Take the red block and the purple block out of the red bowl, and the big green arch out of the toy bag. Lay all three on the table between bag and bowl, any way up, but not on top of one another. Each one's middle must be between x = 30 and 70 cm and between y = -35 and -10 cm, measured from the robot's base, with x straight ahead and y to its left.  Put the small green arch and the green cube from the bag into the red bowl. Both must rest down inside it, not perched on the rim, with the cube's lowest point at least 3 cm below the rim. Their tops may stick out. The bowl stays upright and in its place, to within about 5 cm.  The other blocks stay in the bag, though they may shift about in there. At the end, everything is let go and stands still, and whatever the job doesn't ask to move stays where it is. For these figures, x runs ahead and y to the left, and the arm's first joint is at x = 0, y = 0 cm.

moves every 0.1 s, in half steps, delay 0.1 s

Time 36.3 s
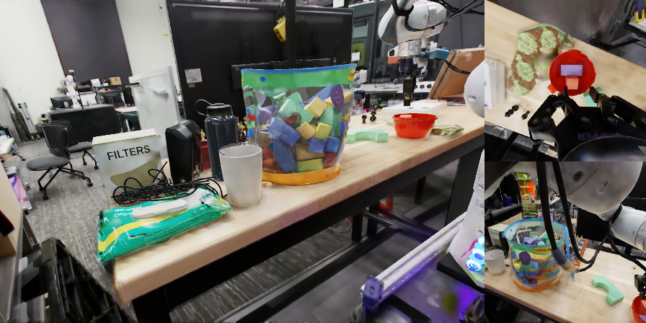C519 R657534479509600505438509422055e621431367

R498512508506502502500
R498510504
R498504502
hold
R496498500
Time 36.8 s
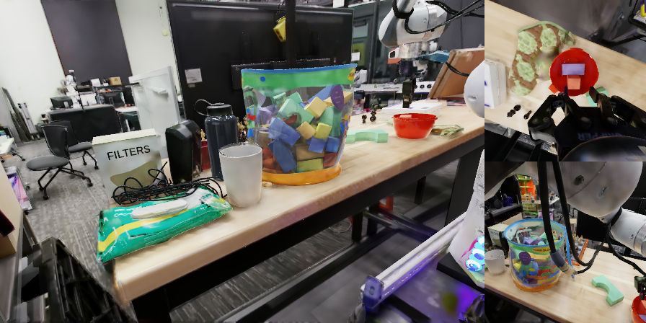C519 R658536480508599507437511423055e621431367

R496498500
R496498500
hold
hold
hold
hold
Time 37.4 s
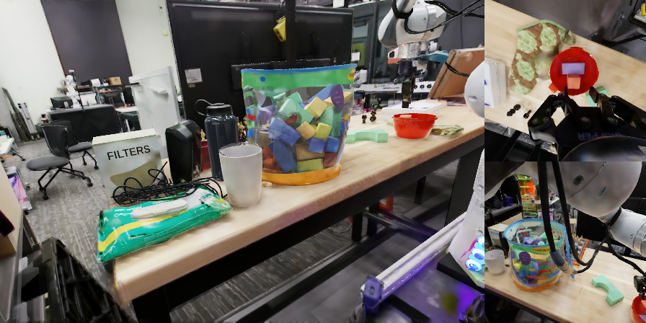C519 R657536480508599507437511423055e621431368

R504520504
R506542508500502500500
R506542508
R510554508
R510554510
R512552510
R512540508
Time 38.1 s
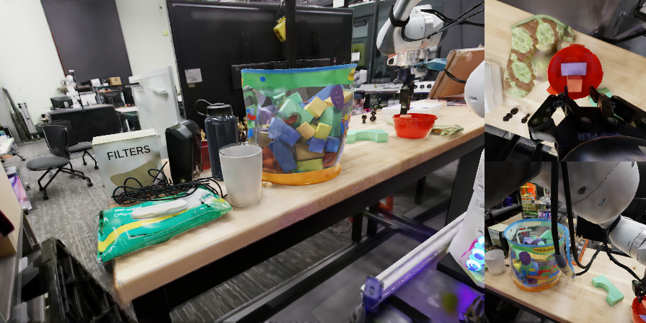C519 R657544481508599508436511424055e620433371

R512536506
R512530506
R512528504
R512526504
R510522504
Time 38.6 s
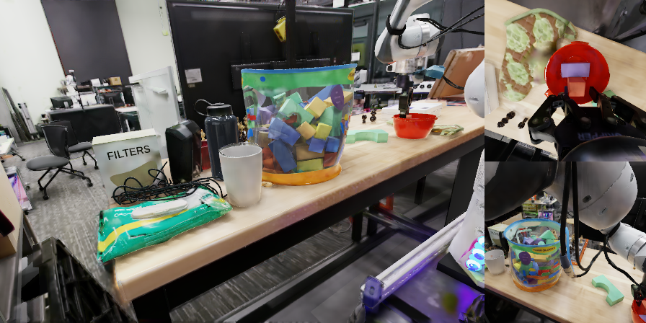C519 R658548482508599507436511424055e619434375

R510522504
R508524504
R508522502
R508518502
R506514502
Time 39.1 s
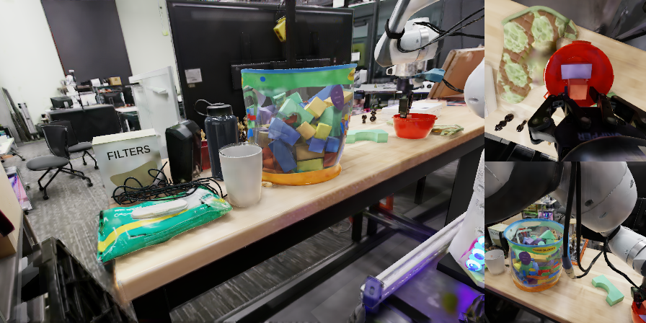C519 R658551482508599507436511424055e618435376

R506510502500498500460
R506508502500498500460
R504508502500498500460
R504508502500498500460
R502506502500498500467
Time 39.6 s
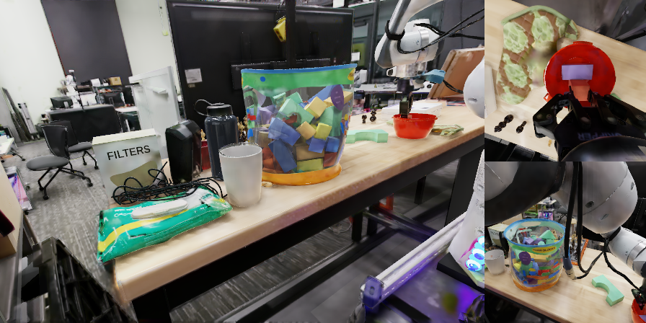C519 R659552482508599508436511424029e618435377

R500504502500498500471
R500502502500500500471
R500502502500500500471
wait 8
R500478500
R500456500
R500430500
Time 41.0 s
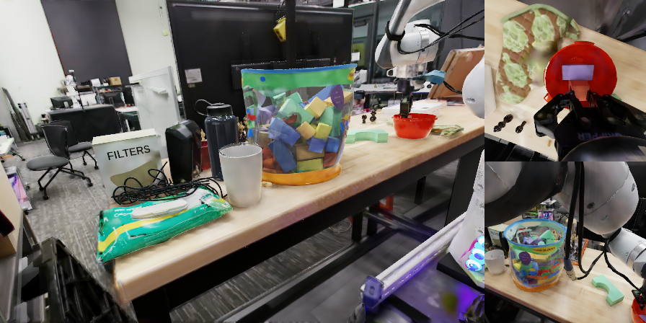C519 R659552483508599508437512424029e619435376

R500408496498502500490
R494384478496514502490
R490366462496528504490
R477368434496540506490
R467378412496548506490
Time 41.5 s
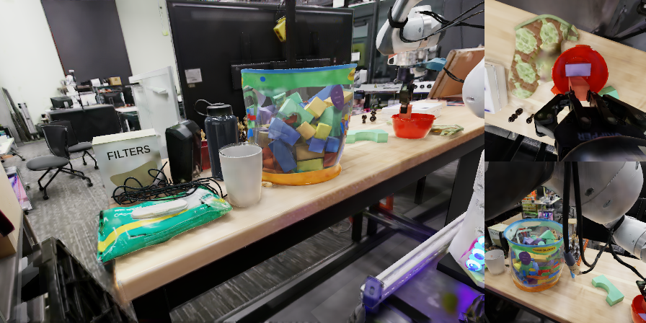C519 R659537483508599508430511429029e620432370

R455408394494552508490
R445438385494554508490
R453466401496540506490
R453492403496540504490
R451512401494544504490
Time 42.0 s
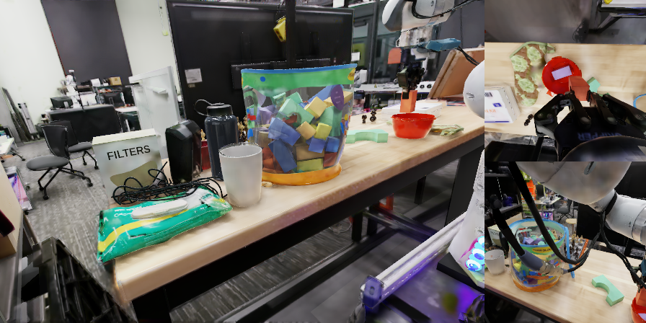C519 R651527470504600504412506453029e624428355

R459512414494536504490
R461526418496538504490
R463536422498542504490
R471532434500536502490
R477546440500536502490
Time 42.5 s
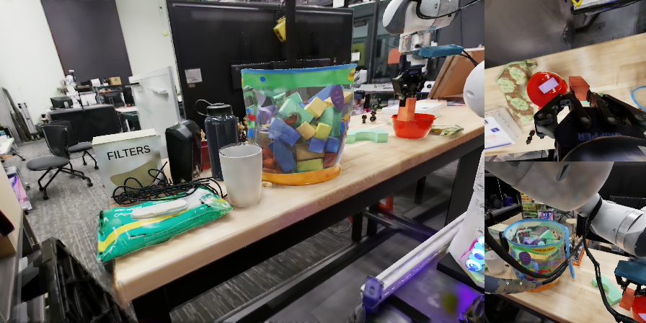C519 R644534460501600500404501473029e625428350

R483550450500534500490
R490542458500528500490
R494540466500524500490
R498536476500522500490
R500534482500520500490
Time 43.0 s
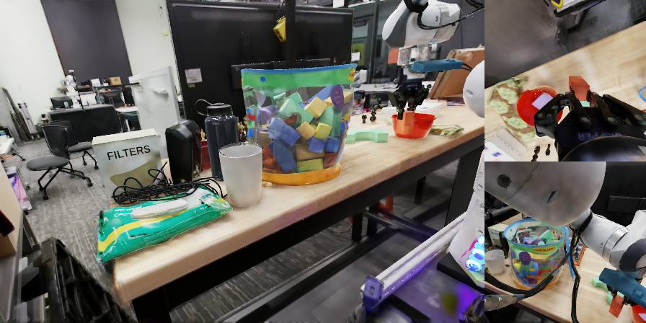C519 R641544455500600500401500488029e625427349

R500532486500516500490
R500528488500512500490
R502524490500510500490
R502520490500508500490
R502516490500508500490
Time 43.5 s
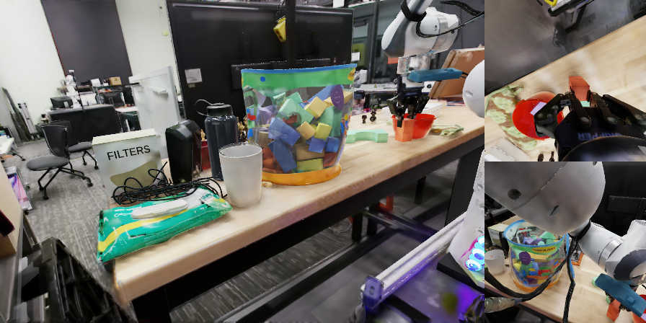C519 R641550455500600500400500492029e624428351

R502516492500508500490
R502514492500506500490
R502508492
R502502490
R502498490
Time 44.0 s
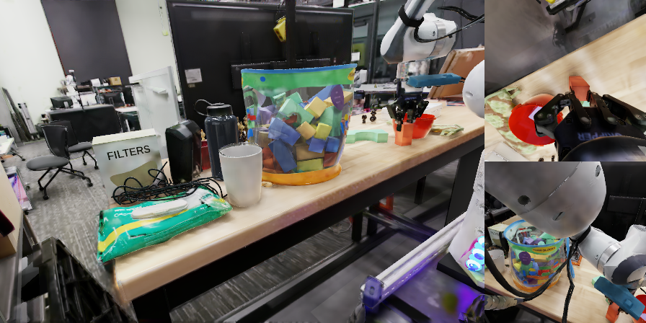C519 R641553455500600499400500493029e624428353

R502496490
R502496490502504502523
R502496490502504502523
R500496490500504502523
R500494492500504500516
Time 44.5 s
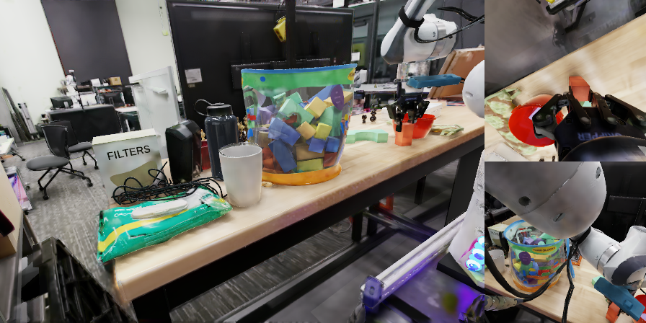C519 R641553454500600499400500494049e624428353

R498492494500502500507
R496492494
R498492496
R498496496
R500498496
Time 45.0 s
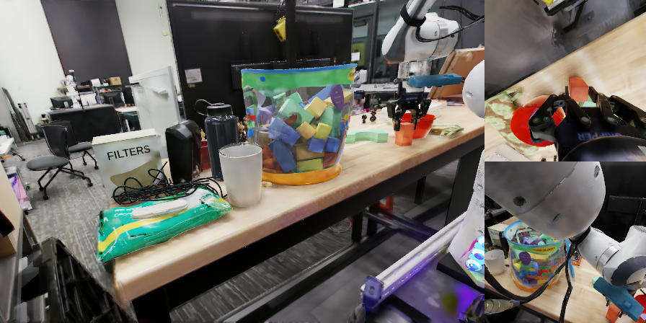C519 R641552454500600500400500495052e624428352

hold
hold
hold
hold
hold
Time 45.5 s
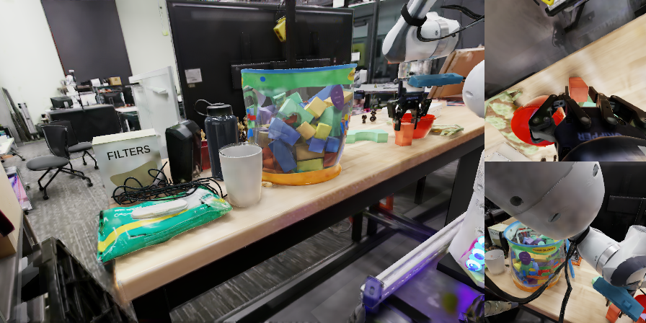C519 R641552453500600500400500495052e624428351

hold
hold
hold
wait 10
R500476502
R500450502500502500500
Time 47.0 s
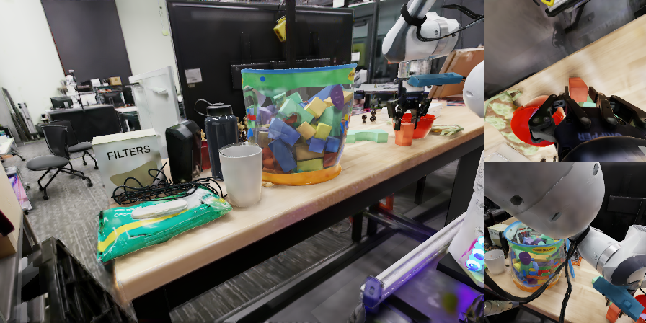C519 R641551453500600499400500495052e625428351

R512418516500518496500
R522396530500532494500
R535402546500542492500
R543418558500546490500
R553444565498548488500
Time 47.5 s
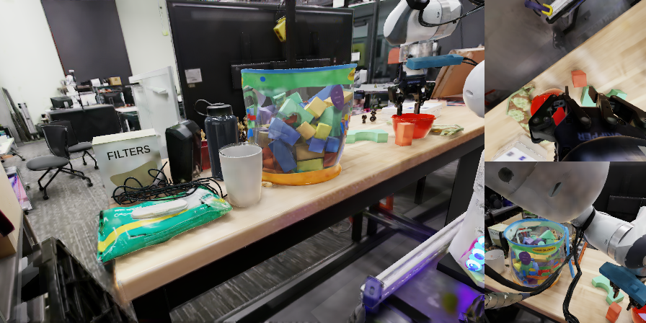C519 R646534460504600499401504516052e624428351

R559468569496550488500
R565492577494550486500
R567508579492548488500
R551516563492534490500
R545526558494530494500
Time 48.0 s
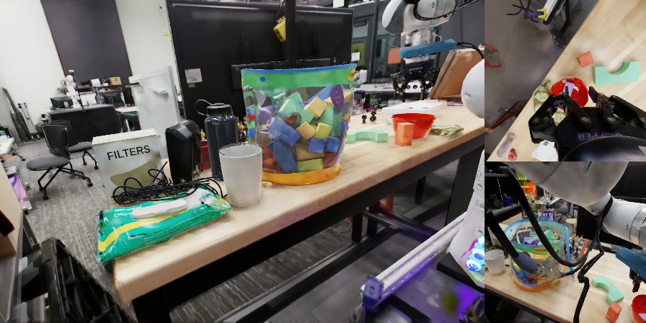C519 R657530470511599495410512543052e622429360

R537532552494528496500
R533532546496526498500
R528534538496522500500
R522534532498516500500
R516534526498514502500
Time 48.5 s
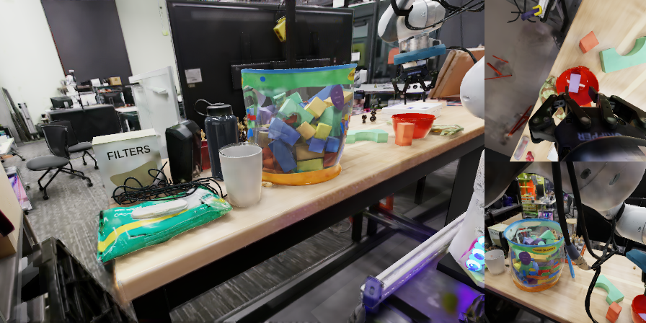C519 R662534476514599492417516554052e621432371

R512532520500512502500
R508530518500510502500
R506530516500508502500
R504530514500506504500
R504530514502506504500
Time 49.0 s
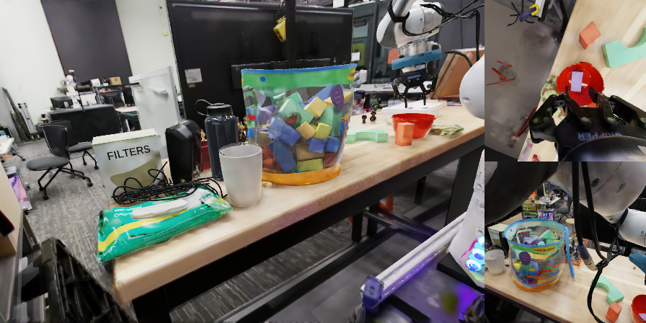C519 R664536477515598490420518558052e620434374

R504526512502504504500
R502522512
R500518514
R500516514
R500516514
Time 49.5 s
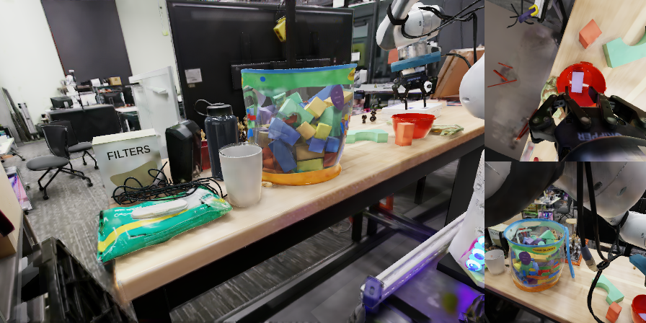C519 R664538477514598489421518559052e620435376

R500516512
R500512510
R498508506
R498502504
hold
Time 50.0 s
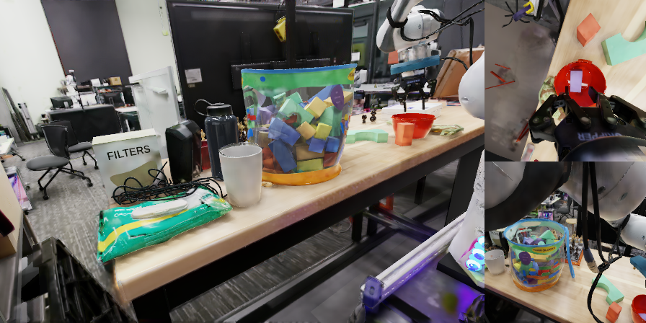C519 R664540478513599490422516560052e620435377

R500496500
R500496498
R500498496
R498498496
R498498496
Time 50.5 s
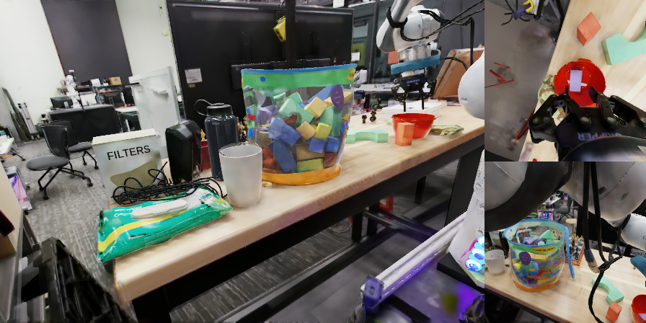C519 R664540479513599491421516559052e620436378

R498498496
R498498496
R498498496
R500526498502502502500
R502552498502502504500
R506574498504502504500
R508582498
R510578498502500502500
R506558500
R504546500
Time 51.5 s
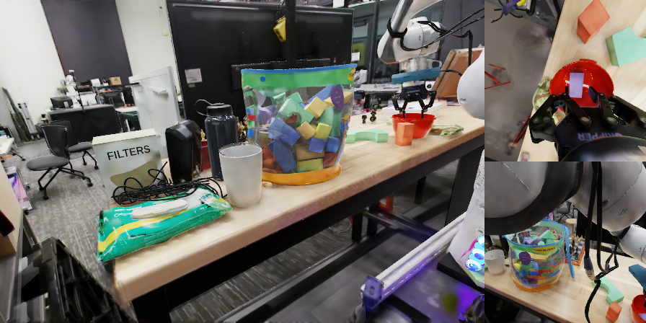C519 R665551478510599492421513560052e620437381

R504536500
R502532500
R504532498
R504528498
R504528498
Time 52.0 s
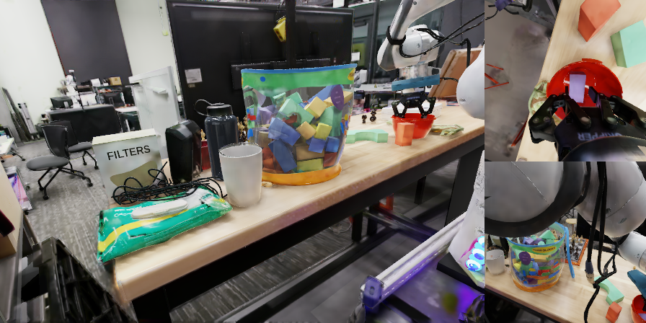C519 R665556478510599492421513560052e620439383

R504528498
R502528500
R502522500
R502518500
R502512500502500500460
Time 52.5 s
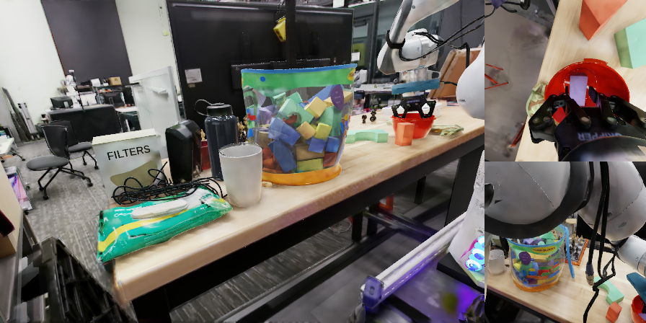C519 R666559478510599492421513560052e620439384

R502510500502500500460
R502510498502500500460
R502510498500500500460
R500510498500500500470
R500508498500500500470
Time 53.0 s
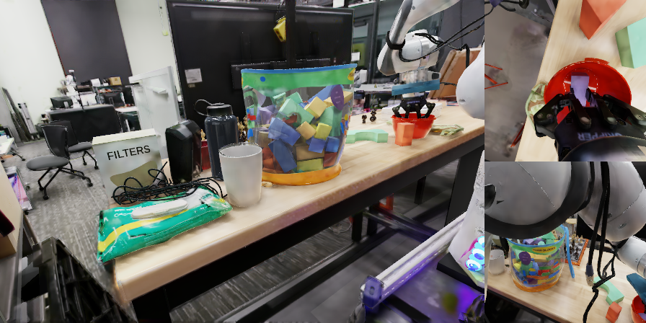C519 R666559478510599493421512560030e620439384

R500506498500500500469
R500504498
R500504498
R500504498
R500504498
R500504498
R500504498
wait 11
R500480498
R500458498
R500434498
R500410498
R492378494498488500490
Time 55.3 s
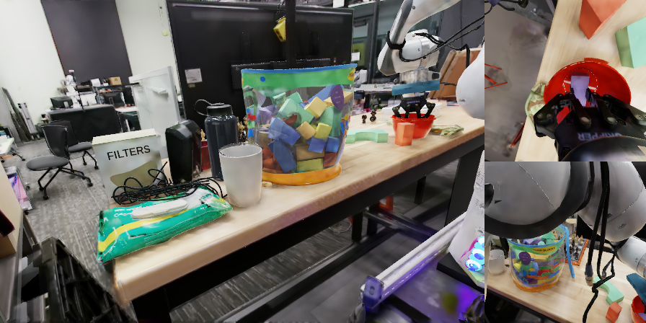C519 R666556479509599493421511560030e621438382

R486356490498476500490
R464352476498462502490
R442358467496454502490
R424384455496450500490
R413410445496448500490
